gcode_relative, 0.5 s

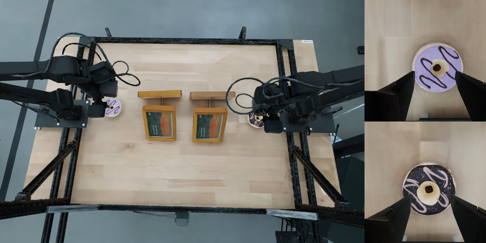R -7 -308 65, 0 15 -99, 100 0 -1, 45. L 38 304 73, -1 -17 -99, -100 0 1, 46. Camera -299 -6 884, 30 1 -95, 2 -100 -1

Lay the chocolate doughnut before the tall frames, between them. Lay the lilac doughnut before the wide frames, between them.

T1 G91 G1 X0.0 Y0.0 Z0.0 A0.0 B0.0 C0.0 S45.7
T2 G91 G1 X-1.2 Y3.9 Z-5.3 A0.7 B-0.5 C-0.1 S47.1
